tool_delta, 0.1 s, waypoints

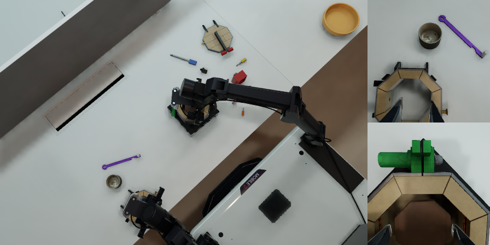R 13 1082 305, -27 96 4, 9 -2 100, 65. L -171 1045 -63, -61 74 29, 43 0 90, 29. Camera 1200, -2 98 22, 100 2 0

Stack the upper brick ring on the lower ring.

R499500494501501500506 L472510521501491499501
